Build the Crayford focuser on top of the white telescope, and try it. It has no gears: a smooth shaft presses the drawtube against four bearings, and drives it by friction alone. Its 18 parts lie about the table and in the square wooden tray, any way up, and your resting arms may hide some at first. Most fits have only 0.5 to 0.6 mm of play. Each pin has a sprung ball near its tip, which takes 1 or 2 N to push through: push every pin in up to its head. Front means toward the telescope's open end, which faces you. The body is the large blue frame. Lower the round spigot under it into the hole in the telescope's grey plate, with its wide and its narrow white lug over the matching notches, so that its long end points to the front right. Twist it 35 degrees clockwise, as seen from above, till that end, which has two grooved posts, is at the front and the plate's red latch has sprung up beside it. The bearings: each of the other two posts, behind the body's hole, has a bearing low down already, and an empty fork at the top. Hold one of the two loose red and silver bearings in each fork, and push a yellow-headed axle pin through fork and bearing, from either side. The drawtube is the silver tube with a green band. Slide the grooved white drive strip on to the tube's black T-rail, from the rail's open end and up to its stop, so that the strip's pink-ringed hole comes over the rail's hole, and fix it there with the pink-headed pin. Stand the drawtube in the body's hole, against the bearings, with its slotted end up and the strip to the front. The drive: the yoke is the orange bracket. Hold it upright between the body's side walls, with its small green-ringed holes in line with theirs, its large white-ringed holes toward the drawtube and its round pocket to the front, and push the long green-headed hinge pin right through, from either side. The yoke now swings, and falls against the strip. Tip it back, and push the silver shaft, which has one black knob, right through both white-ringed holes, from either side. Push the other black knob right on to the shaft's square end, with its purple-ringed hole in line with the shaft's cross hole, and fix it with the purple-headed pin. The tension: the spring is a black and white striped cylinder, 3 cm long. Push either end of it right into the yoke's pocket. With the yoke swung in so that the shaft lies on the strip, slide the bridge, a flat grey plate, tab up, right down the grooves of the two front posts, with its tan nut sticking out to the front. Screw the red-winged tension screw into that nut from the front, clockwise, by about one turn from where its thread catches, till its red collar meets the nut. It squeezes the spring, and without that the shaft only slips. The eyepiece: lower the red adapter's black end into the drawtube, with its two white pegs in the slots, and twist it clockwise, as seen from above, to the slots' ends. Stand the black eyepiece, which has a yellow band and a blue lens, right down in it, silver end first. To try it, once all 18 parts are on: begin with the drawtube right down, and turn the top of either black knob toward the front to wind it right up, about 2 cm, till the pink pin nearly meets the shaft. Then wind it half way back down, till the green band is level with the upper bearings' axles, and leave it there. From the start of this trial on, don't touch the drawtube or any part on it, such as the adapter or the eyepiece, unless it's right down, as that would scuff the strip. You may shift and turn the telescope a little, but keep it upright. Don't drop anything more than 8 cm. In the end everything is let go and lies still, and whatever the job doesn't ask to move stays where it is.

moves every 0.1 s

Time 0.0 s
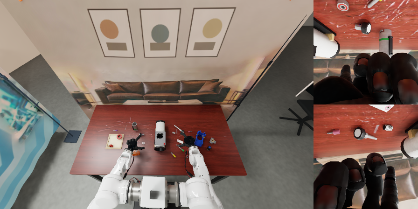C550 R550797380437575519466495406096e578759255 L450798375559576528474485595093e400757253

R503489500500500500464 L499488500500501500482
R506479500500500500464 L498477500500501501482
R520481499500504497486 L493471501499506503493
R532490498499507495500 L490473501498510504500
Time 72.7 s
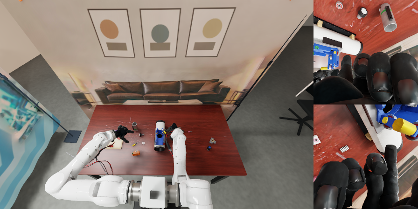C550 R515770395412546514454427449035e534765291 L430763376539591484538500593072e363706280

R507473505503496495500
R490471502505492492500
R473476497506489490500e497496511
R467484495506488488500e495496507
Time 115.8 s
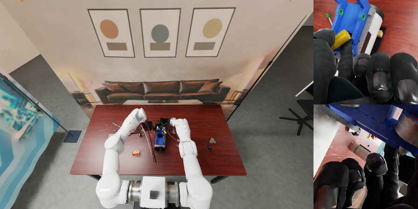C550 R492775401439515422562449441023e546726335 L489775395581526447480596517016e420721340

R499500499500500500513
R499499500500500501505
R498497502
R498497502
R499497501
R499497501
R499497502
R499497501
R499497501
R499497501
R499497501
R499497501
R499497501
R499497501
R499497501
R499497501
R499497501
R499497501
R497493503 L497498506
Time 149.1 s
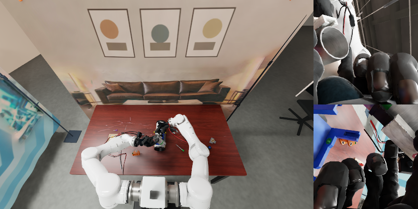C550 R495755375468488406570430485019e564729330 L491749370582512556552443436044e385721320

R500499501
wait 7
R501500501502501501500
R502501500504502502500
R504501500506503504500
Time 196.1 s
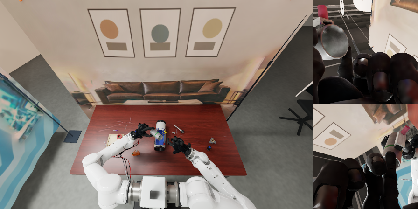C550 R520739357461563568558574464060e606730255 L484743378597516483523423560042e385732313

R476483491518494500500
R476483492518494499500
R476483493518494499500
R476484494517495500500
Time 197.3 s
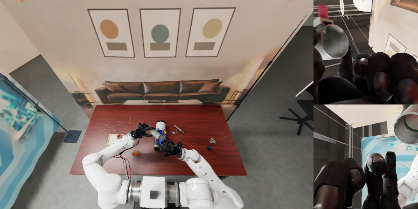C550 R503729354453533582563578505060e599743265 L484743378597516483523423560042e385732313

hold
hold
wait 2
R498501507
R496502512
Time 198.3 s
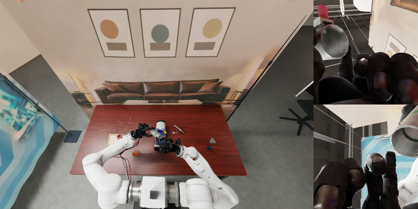C550 R500730359453532582563578506060e596747270 L484743378597516483523423560042e385732313

R498501506
R498500506
R497501506
R497501506
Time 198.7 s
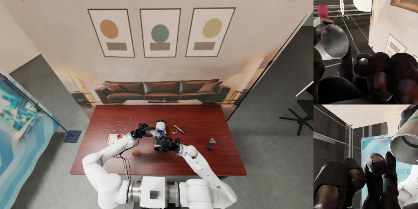C550 R500730362453532582563578506060e595748272 L484743378597516483523423560042e385732313

R498500503
hold
hold
hold
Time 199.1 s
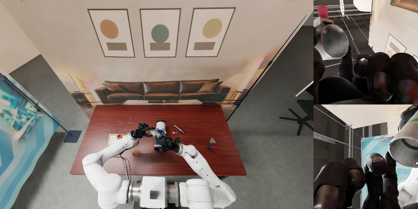C550 R499730363453532582563578506060e594749272 L484743378597516483523423560042e385732313

R500500500500500499477
R500500500500500499477
R500499499500500500490
hold
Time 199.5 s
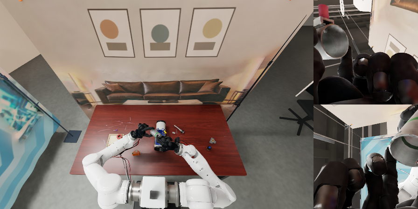C550 R499730363453533582563577506046e594749272 L485743378597516483523423560042e385732313

hold
hold
R500500500500500500506
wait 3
L500500500500500500523
L500500500500500500523
L500500500500500500514
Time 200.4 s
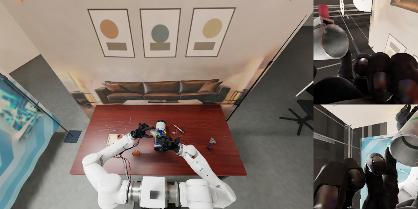C550 R499730362453533582563577506046e594748272 L485743378597516483523423560058e385732313

hold
hold
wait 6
Le502512491
Le505524483
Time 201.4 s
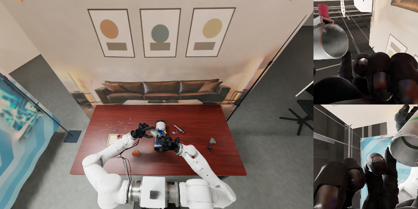C550 R499730362453533582563577506046e594748272 L484742379597517483524423559059e386734311

Le509531478
L500502499e513532477
L500505498e516533476
L500508497e519535474
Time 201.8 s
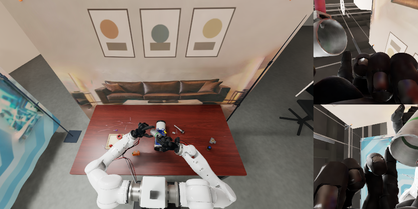C550 R499730363453532582563577506046e594748272 L485741379597515483522422559059e390744305

L498508498e523535473
L496507500e527535473
L495506501e532536473
L495505501e537536473
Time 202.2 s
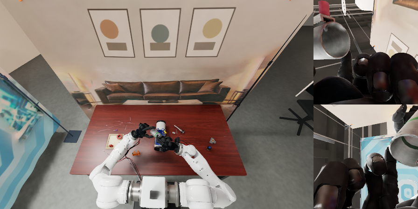C550 R499730362453533582563577506046e594748272 L486741378597515482523423559059e396753299

L494505502e540534475
L494505502
L494505502
L495507500
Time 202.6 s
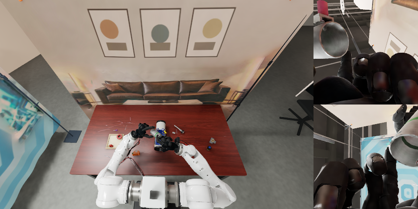C550 R499730363453533582563577506046e594748272 L485741378597514483522423560059e403758295

L497504500
L498502500
L498500501
hold
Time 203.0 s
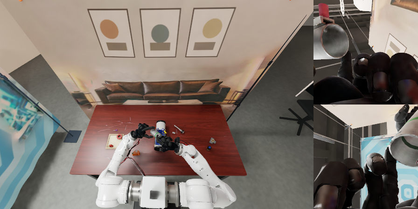C550 R499730362453533582563577506046e594748272 L485742378597515483523423560059e405760293

hold
hold
hold
L493499500500499500515
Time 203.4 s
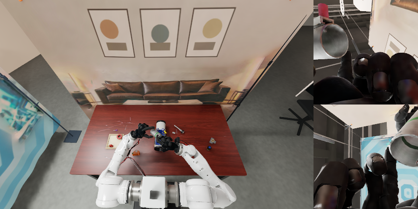C550 R499730362453533582563577506046e594748272 L484742378597515483522423560063e404760293

L487497500500499500515
L478494499500500500508
L473494499e471483501
L471500499498498507500e460476496
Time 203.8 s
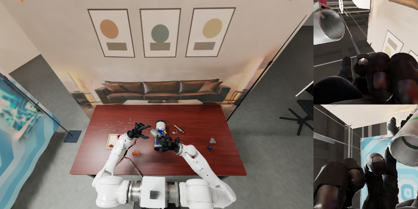C550 R499730362453533582563577506046e594748272 L476740379598515484521424561073e398756292

L471508498495496514500
L471510496494495517500
L471512496493495517500
L472512496493495517500e463464486
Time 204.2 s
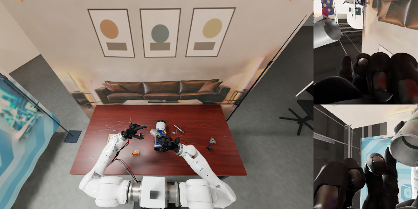C550 R499730362453533582563577506046e594748272 L465744378594533489532435569073e384746287

L472513496493494518500e465461487
L473515495492495519500
L473514495492495518500
L473514496493495518500
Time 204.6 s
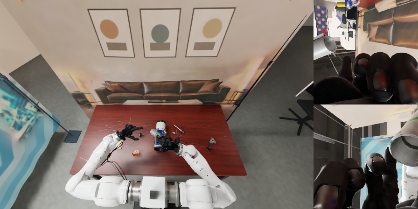C550 R499730362453533582563577506046e594748272 L455749378584554491539452578073e372732283

L474514496493495518500
L474513497493495517500
L475513497493495517500
L475514497493495518500
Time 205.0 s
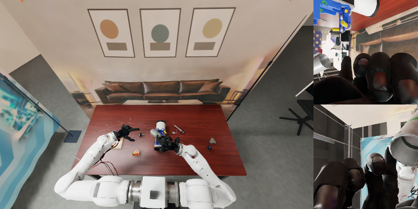C550 R499730362453533582563577506046e594748272 L445755377570571491542469585073e366719280

L476513496492495518500
L477512496493495516500
L480510497494496514500
L485508497495497511500
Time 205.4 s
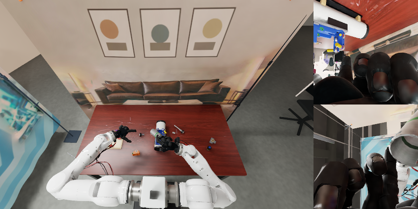C550 R499730362453533582563577506046e594748272 L436760376554583488541486590073e364708280

L489504499497498509500
L490504500497498508500
L492503500498498507500
L493501501498498505500
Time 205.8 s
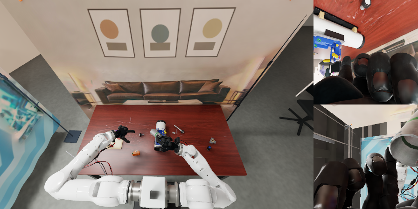C550 R499730362453533582563577506046e594748272 L433762376546588486539494592073e363704280

L496500500499499503500
L496500501499499503500
L495501500498499505500
L494501500498498505500
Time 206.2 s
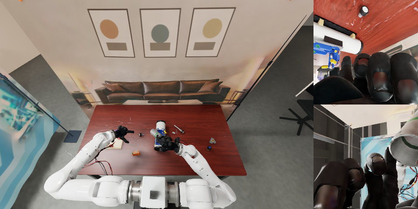C550 R499730362453533582563577506046e594748272 L430763376541590484538499593073e363704280

L497499501
hold
hold
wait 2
R500490507499503501500
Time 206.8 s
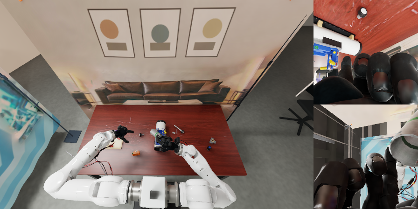C550 R499730363454533582563577505046e594749273 L430763376540590484537500593073e363703280

R500480514497506503500
R501468521494510505500
R503464527491513505500
R505463528491514505500
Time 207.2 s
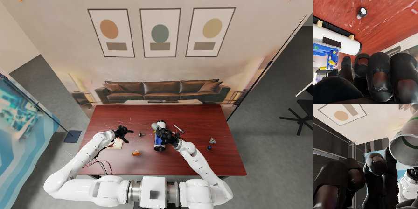C550 R501720373465541584558580486046e591751278 L430763376540590484537500593073e363703280

R505464528490514505500
R505468527489514504500
R505469526489514504500
R505473523489514505500
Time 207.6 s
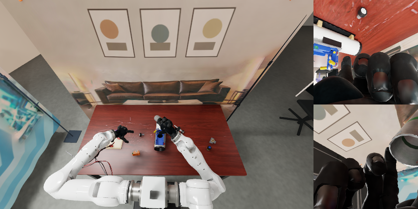C550 R504709385480554582548578460046e584754288 L430763376540590484537500593073e363703280

R505477521489513505500
R503483518487512504500
R503486517487512503500
R501491515487512503500
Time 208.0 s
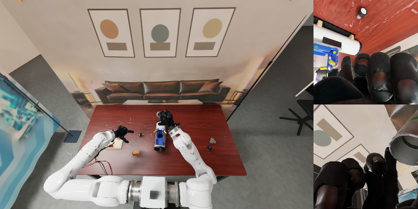C550 R506704392492569572534570437046e574754300 L430763376540590484537500593073e363703280

R501496513486512502500
R499501510485511502500
R498504508485511502500
R497510504485510501500
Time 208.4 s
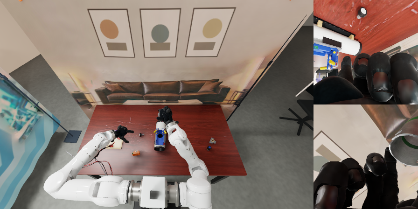C550 R507707396501583556520555419046e564753310 L430763376540590484537500593073e363703280

R496513501484510500500
R494519498484510500500
R493522496484509499500
R493529494483508498500
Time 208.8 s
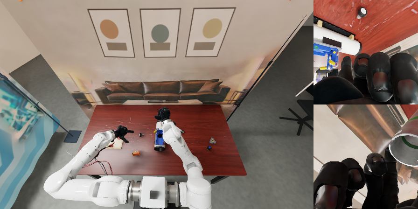C550 R506715395508594534507534406046e554751315 L430763376540590484537500593073e363703280

R492532492483508498500
R493522494490505499500
R495522494492504498500
R496530492490505498500
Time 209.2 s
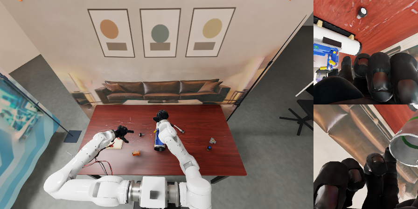C550 R504725393512598518500518402046e549752316 L430763376540590484537500593073e363703280

R494536491488505497500
R495536494490504497500
R496537496491504498500
R497539496491503498500e492510487
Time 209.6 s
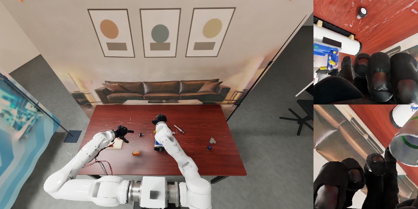C550 R502739391516599504494505400046e547754313 L430763376540590484537500593073e363703280

R498527497494502498500e491509489
R498523499496501499500
R499522501
R500524501498501499500
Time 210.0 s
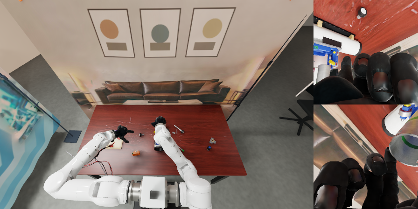C550 R501748391517599499493500400046e546757309 L430763376540590484537500593073e363703280

R501520501498501499500
R501513501
R501511501499501499500
R501510502e496503495
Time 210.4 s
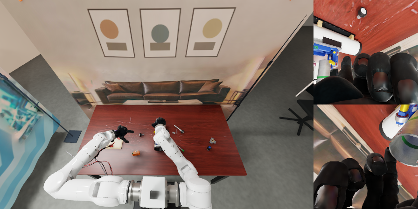C550 R501753391518598498492499400046e546758308 L430763376540590484537500593073e363703280

R500510501e495504494
R500509501
R500508501
R501508502
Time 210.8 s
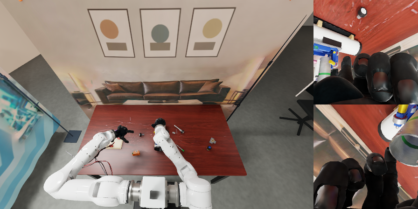C550 R501756392518598498492499400046e545759306 L430763376540590484537500593073e363703280

R501507501
R501505500
R501503500
hold
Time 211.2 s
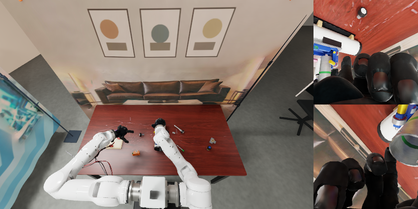C550 R501758392518598497492499400046e546759306 L430763376540590484537500593073e363703280

hold
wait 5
R500504501
R501509503499501501500
R501511503
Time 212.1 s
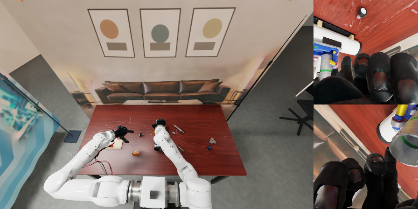C550 R502760393517598497491498400046e546759305 L430763376540590484537500593073e363703280

R501510502
R500506501
R500505500
R499506501
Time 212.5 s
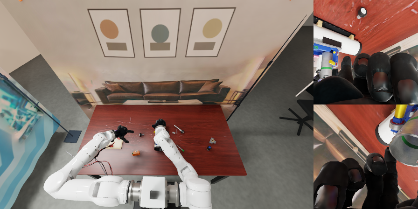C550 R502762394517598496491498400046e546760304 L430763376540590484537500593073e363703280

R500506501
R500506500
R500506500
R500505500
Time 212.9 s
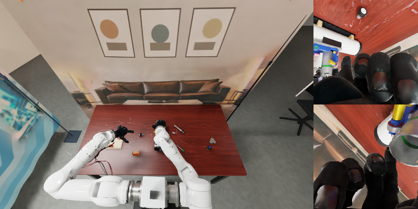C550 R502765394517598496491498400046e547760304 L430763376540590484537500593073e363703280

R500503500
hold
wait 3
R499502500500499499500
R499505501500499498500
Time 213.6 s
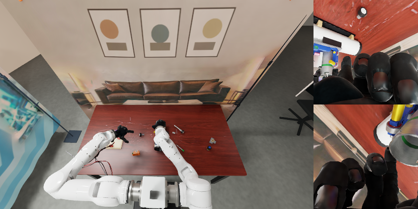C550 R502766394518598496492498400046e547760303 L430763376540590484537500593073e363703280

R500507501
R500507500
R500507500
R500507500
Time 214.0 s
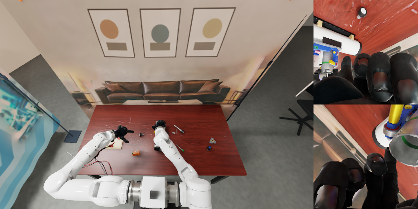C550 R502768394519598496492498400046e547760303 L430763376540590484537500593073e363703280

R501505500
R501504501
R500502501
R501502500
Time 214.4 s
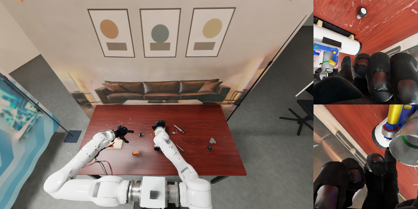C550 R501769395519598497492498400046e548761303 L430763376540590484537500593073e363703280

R501502500
R501502500
R501502500
R501502500
R501502499
R501502499
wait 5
R500502500500500500520
R500502500500500500520
R500501499500500500511
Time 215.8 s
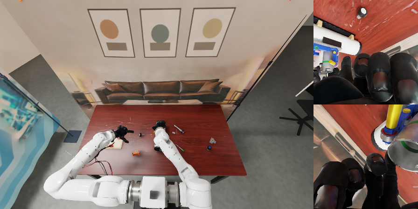C550 R502771394519598496492497400058e548761302 L430763376540590484537500593073e363703280

R498496500
R498496500
R499497501
R499498501
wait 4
